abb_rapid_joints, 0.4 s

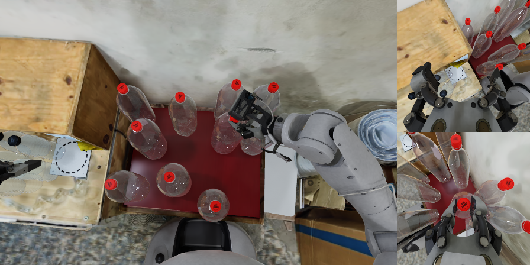R joints -39 -46 46 -110 -24 -14 60, 454 -54 329, 35 68 -64, 89 -46 0, 30. L joints 125 -36 -165 -118 -11 -32 -77, 320 442 466, 66 -39 -64, -50 -87 1, 121. Camera 227 38 974, 27 1 -96, 5 -100 0
T_ROB_R: MoveAbsJ [-38.7,-46.0,46.1,-110.1,-24.3,-13.5,59.9], vmax, fine, tool0;
T_ROB_R: g_MoveTo 30.4;
T_ROB_L: MoveAbsJ [125.4,-36.1,-164.5,-118.1,-10.6,-31.8,-77.5], vmax, fine, tool0;
T_ROB_L: g_MoveTo 120.6;

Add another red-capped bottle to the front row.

T_ROB_R: MoveAbsJ [-39.5,-45.8,46.0,-109.5,-25.1,-13.8,59.0], vmax, fine, tool0;
T_ROB_R: g_MoveTo 16.8;
